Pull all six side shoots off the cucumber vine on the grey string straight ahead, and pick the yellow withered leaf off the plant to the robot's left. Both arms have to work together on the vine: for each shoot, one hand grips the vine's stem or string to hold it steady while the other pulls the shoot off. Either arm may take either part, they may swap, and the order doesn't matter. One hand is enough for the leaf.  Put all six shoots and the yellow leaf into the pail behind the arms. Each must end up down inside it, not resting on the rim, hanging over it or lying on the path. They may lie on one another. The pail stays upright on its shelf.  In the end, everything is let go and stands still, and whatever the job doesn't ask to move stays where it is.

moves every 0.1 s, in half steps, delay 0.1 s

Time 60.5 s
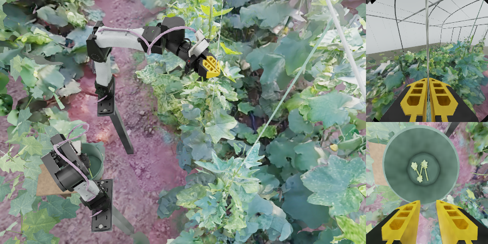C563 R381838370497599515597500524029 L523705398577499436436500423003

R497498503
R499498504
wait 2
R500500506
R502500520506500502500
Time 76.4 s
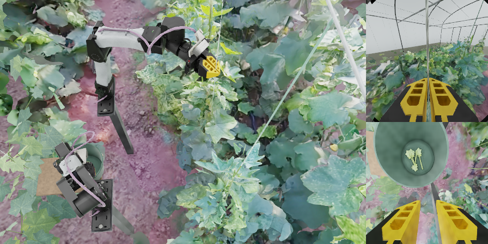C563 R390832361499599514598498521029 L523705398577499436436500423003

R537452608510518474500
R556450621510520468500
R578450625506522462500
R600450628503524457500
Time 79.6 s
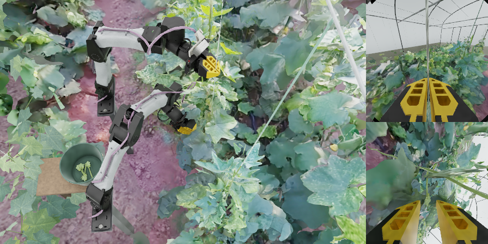C563 R505817400566558452559421485029 L523705398577499436436500423003

hold
R514520494499500496500
R530538486495500490500
R540550475491500489500
R546558462488500490500
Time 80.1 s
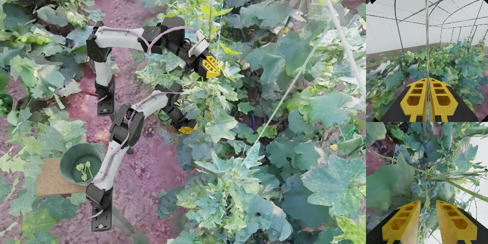C563 R507820401568555452556419487029 L523705398577499436436500423003

R552552456492500493500
R556542461497500495500
R546530473
R536524480
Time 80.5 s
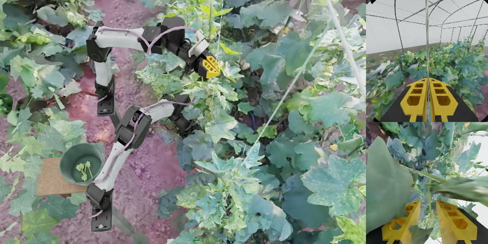C563 R515827394569552449555417489029 L523705398577499436436500423003

R518518489501498498471
R508516494500498500471
R502512494500498500489
R502510494
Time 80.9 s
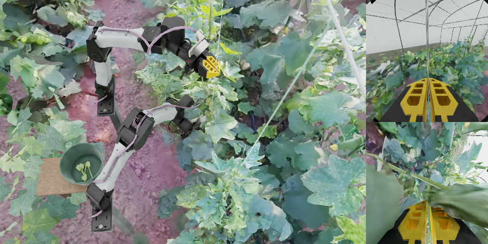C563 R517829393569552450555417489004 L523705398577499436436500423003

R502510494
R502510494
R502508494
R502508494
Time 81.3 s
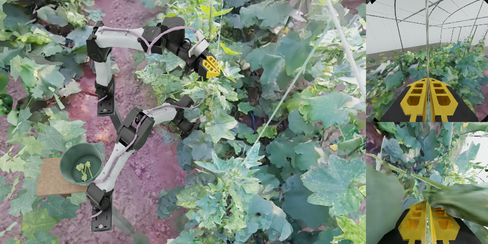C563 R517829393570551450553416490004 L523705398577499436436500423003

R497506491
R492502487
R480494477
R470486469
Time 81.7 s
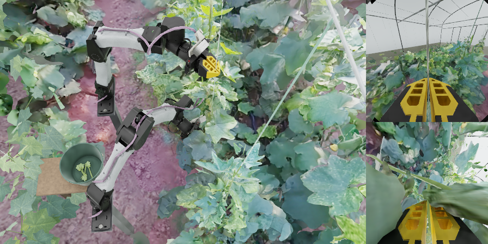C563 R517829393572550451551415489004 L523705398577499436436500423003

R448470471500502506497
R429456473497502510497
R422438488
R415422498508500501497
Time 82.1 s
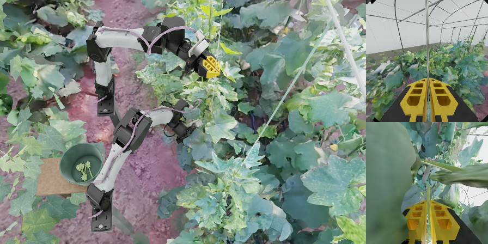C563 R509827388569550448555417493004 L523705398577499436436500423003

R436434503509502497497
R461454496509504499497
R482476492506504500497
R488482490506504502497
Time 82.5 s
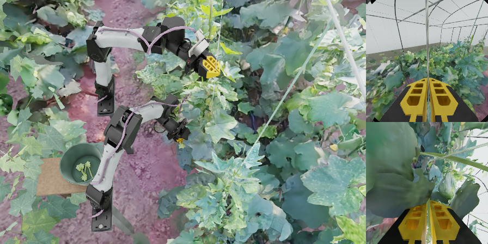C563 R502821389571550450554416492004 L523705398577499436436500423003

R490482491506504502497
R492480493506504502497
R494482494
R495486496
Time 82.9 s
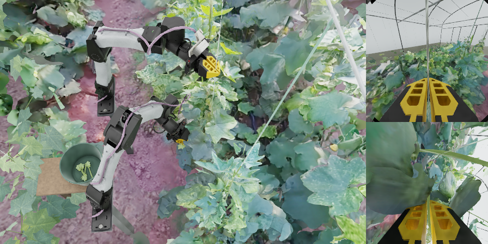C563 R501820389570551450554416491004 L523705398577499436436500423003

R498492499
hold
R500506500
R500504500
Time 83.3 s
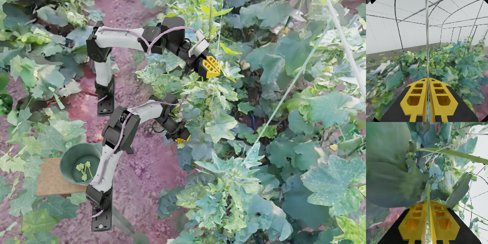C563 R501818388569552450554417489004 L523705398577499436436500423003

hold
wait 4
R471508499503496505497
R442514498505494510497
R418516499508492513497
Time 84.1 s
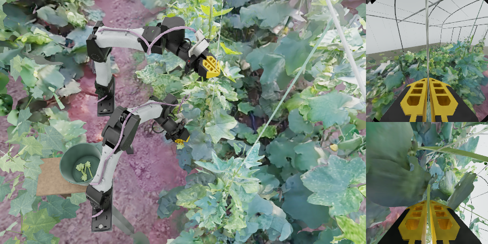C563 R498821386568553449557418490004 L523705398577499436436500423003

R410508511516488516497
R407506514520488517497
R408510511521488519497
R410514511521490521497
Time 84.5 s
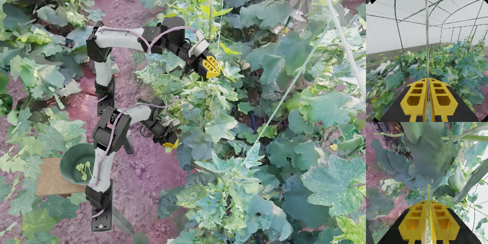C563 R483822385566562456565424490004 L523705398577499436436500423003

R408518511520490523497
R408520513520488523497
R404520511520488523497
R404520511520488523497
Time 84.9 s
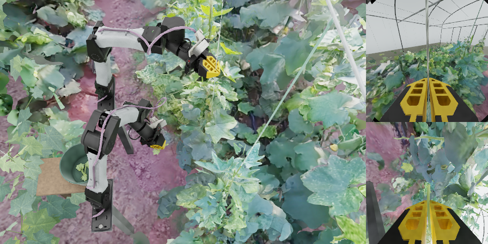C563 R469824385560572465573433489004 L523705398577499436436500423003

R406520512520490523497
R405520509519490525497
R405520509519490525497
R403520509519490525497
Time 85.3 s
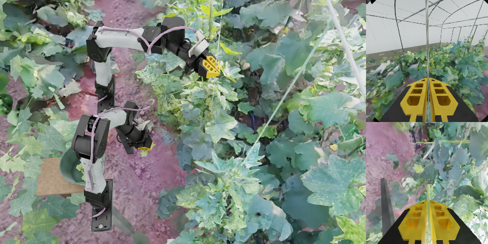C563 R454827385553580474581443490004 L523705398577499436436500423003

R403520509519490527497
R401520508519490527497
R401520506519490527497
R401520508519490527497
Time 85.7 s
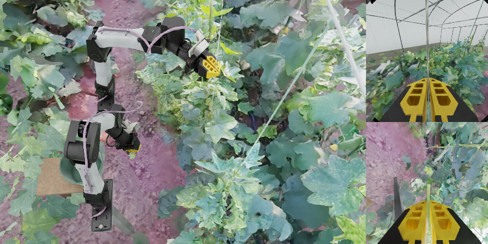C563 R440829384545588483588453491004 L523705398577499436436500423003

R399520508519490527497
R401522508519490527497
R399520508517490526497
R399520508516492528497
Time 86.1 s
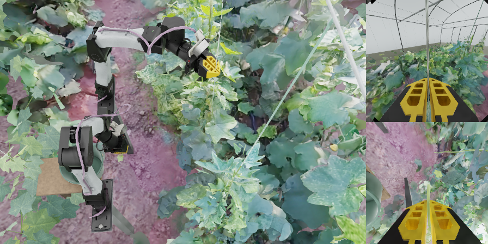C563 R425832384535593492593464495004 L523705398577499436436500423003

R399520508516492528497
R400520506518492529497
R398518505518492529497
R397516507518492529497
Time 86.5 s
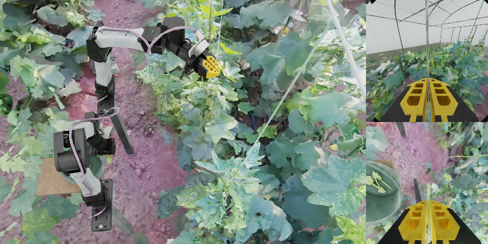C563 R411834383524597500597476498004 L523705398577499436436500423003

R396516509518490529497
R396518509518490529497
R396518509518492529497
R398524510516492528497
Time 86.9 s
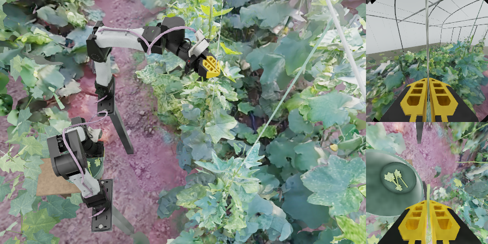C563 R397837382512599508599487503004 L523705398577499436436500423003

R400534512517494526497
R405542509513494525497
R422564507509496518497
R439578506506498513497
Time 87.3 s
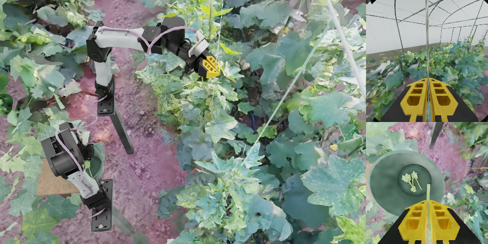C563 R384842382503599513600496507004 L523705398577499436436500423003

R449586507505500510497
R461588511506500508497
R470588516508500509497
R476590515508500509497
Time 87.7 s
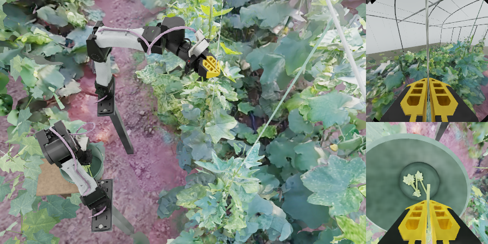C563 R380857381502599512600497507004 L523705398577499436436500423003

R479582512508498509497
R481572513508498509497
R479544514508498509527
R479522514508498507527
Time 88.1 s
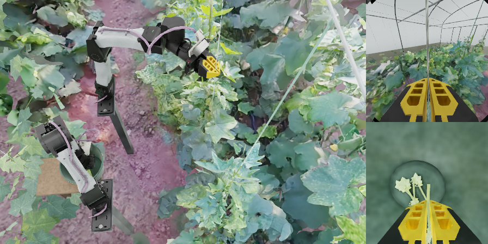C563 R380868381502599512600497506010 L523705398577499436436500423003

R481508515506496506520
R482506509505496506500
R486508504503496503500
R489508503
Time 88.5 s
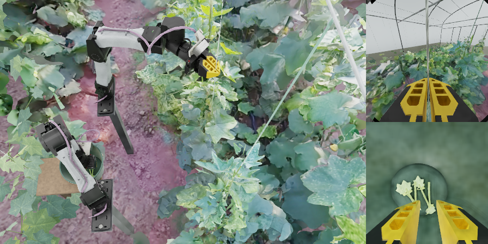C563 R379868382500599515600499505030 L523705398577499436436500423003

R490466499
R494422498
R502384486
R510370468
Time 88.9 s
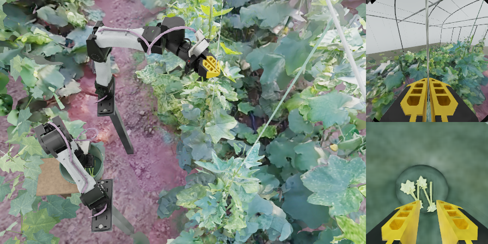C563 R377859384498598518600501507030 L523705398577499436436500423003

R530390426492498498500
R547414393486500491500
R556426377484500491500
R556428377486502491500
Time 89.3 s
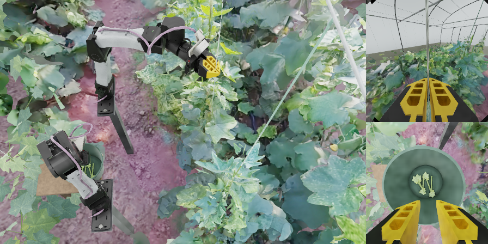C563 R379841375495598520600503509030 L523705398577499436436500423003

R544454413490504493500
R535482444488504490500
R530506465487504488500
R522508476490502491500
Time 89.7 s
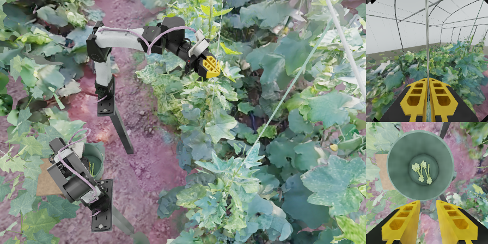C563 R383835366496598518600503508030 L523705398577499436436500423003

R516504484495502494500
R512504489
R509502492
R506500495
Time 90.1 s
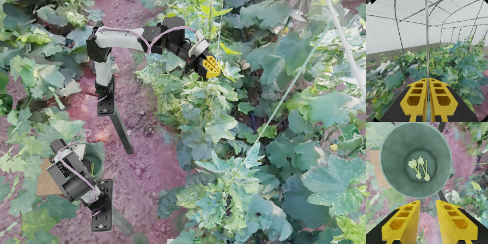C563 R384835364498599516600501507030 L523705398577499436436500423003

hold
hold
R501498504
R501498504
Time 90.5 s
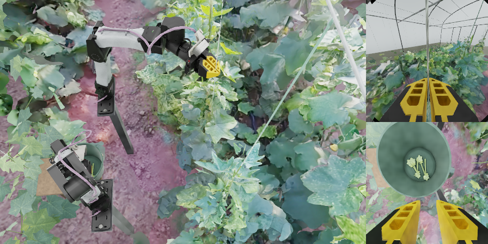C563 R384835364498599516600501507030 L523705398577499436436500423003

hold
hold
hold
hold
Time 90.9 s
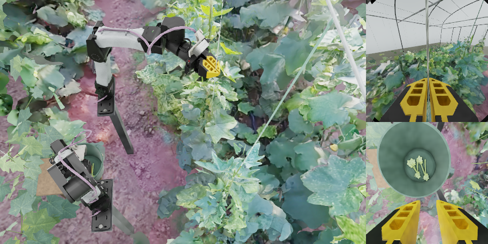C563 R384835364498599516600501507030 L523705398577499436436500423003

R501500503
R500502506
R500504515501496503500
R500506525501494504500
R500510538504492508500
R499512548505490510500
R496512560508486513500
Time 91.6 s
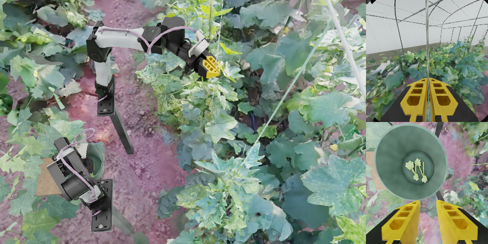C563 R387836368498599517600501507030 L523705398577499436436500423003

R499512569510482514500
R502512578514478515500
R506508592520476515500
R513506603527474515500
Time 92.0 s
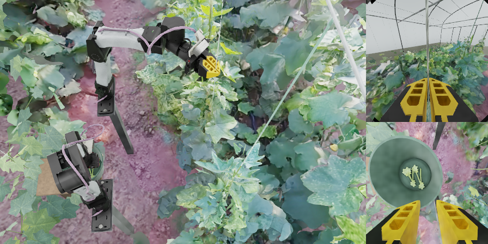C563 R392840376495598519599503511030 L523705398577499436436500423003

R523504612532472512500
R536502617537470510500
R550500619540466506500
R565500619544466501500
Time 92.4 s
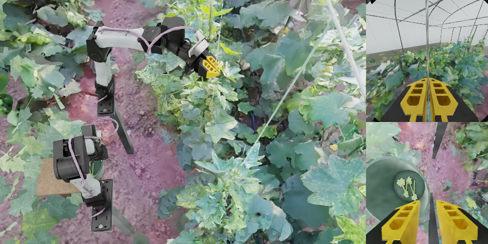C563 R401843389491595529598504518030 L523705398577499436436500423003

R579498615547464496500
R591496609552464489500
R607492599554462482500
R618490590555462473500
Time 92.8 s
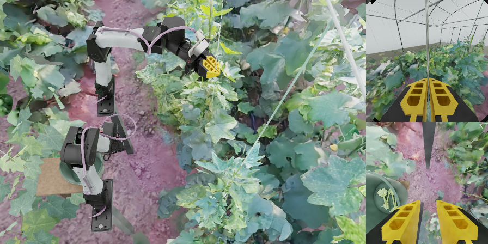C563 R418846400492590544596496526030 L523705398577499436436500423003

R630486579553464466500
R636484567553464460500
R641482551549466453500
R643482533546466448500
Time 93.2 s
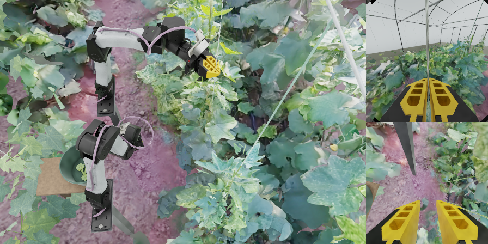C563 R441848404502581559592475531030 L523705398577499436436500423003

R641480518542468442500
R640478503537470438500
R633476490531470434500
R626474481526472431500
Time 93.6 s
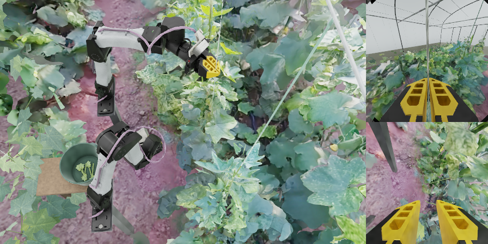C563 R465849400518571568579449532030 L523705398577499436436500423003

R614476471522474431500
R604476464517476432500
R593476458512480435500
R583476457509482438500
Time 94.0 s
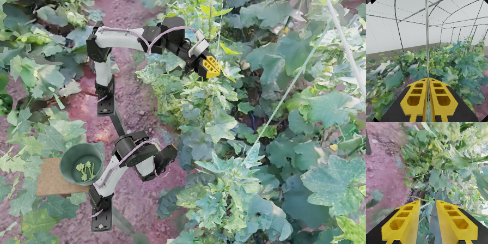C563 R483849390534560572560427533030 L523705398577499436436500423003

R570478459506482441500
R558480462504484447500
R546480467502484454500
R535482476502486461500
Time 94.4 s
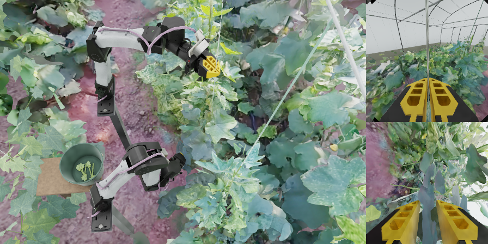C563 R493848381546552572541416535030 L523705398577499436436500423003

R526484485502486467500
R514490496503486476500
R505492504505488485500
R501492509506490489500
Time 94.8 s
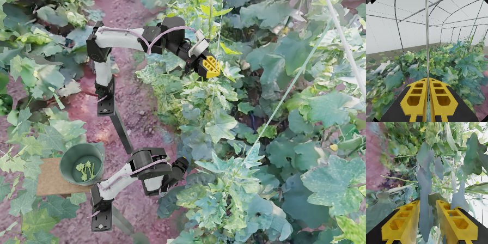C563 R497847377550548572530412537030 L523705398577499436436500423003

R499494510506490494500
R497496510506492495500
R497496510506492495500
R498498506505494497500
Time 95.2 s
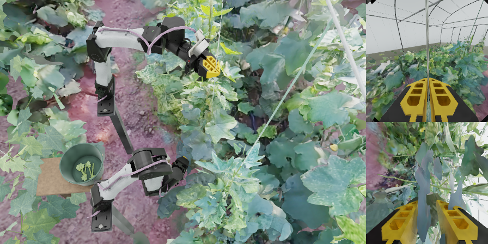C563 R497846378550546574528411537030 L523705398577499436436500423003

R499498504503496497500
hold
hold
hold
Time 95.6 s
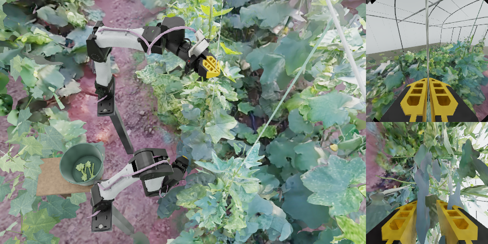C563 R497846379549544575526410536030 L523705398577499436436500423003

hold
hold
hold
R519486512508498509512
R538470525515494518512
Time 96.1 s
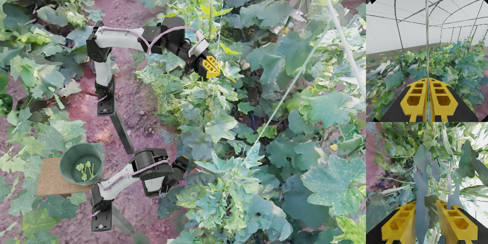C563 R497846379549544576525410536035 L523705398577499436436500423003

R550462535520492523507
R549458537523492528500
R532478546523490534500
R519502552521488540500
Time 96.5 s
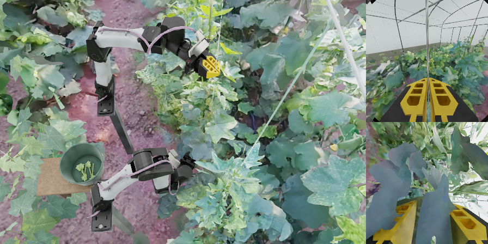C563 R507841385543539582531409527041 L523705398577499436436500423003

R512516561519488540500
R505530564517488539500
R500540567509492530500
R502538566503498522500
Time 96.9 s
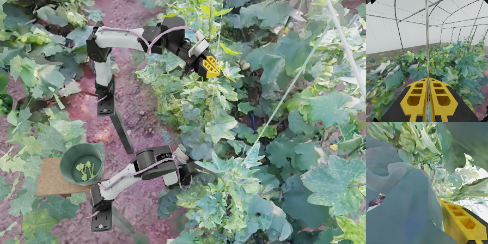C563 R512843393534536587541411521041 L523705398577499436436500423003

R506528552501500515500
R508522540498504512500
R508516521499506510460
R503512509497506510460
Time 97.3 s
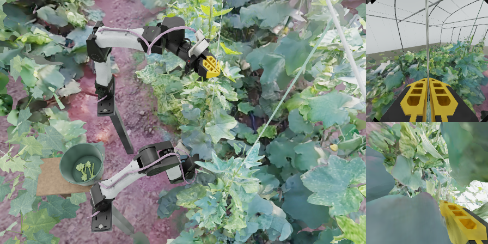C563 R513846400531536588543412521020 L523705398577499436436500423003

R501510504498506508480
R501510504498504508500
R501510504498504508500
R501510504498504508500
R501510504498504506497
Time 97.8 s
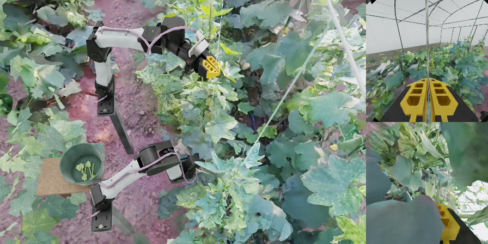C563 R513846400531536588544412520004 L523705398577499436436500423003

R501510503496504505497
R492504504496504505497
R486500504496504505497
R471494505496504505497
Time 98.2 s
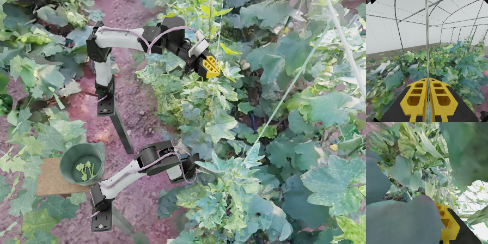C563 R513846400531536588544412520004 L523705398577499436436500423003

R458486506498502506497
R438472497498500508497
R421458492500496506497
R428432488
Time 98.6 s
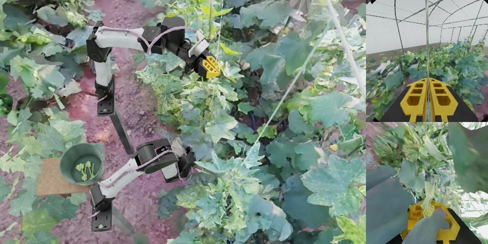C563 R503847399530542586551417523004 L523705398577499436436500423003

R440412489506500489497
R470422497507500485497
R491440503507500485497
R507458504506500487497
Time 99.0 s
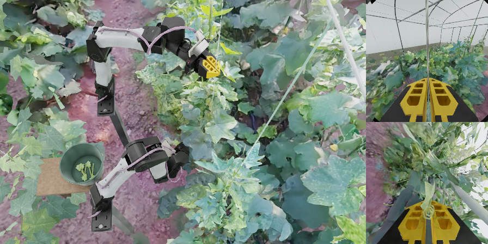C563 R495840398530542586551417523004 L523705398577499436436500423003

R508466502506500489497
R505466504506498489497
R505466504506498489497
R503468503506498489497
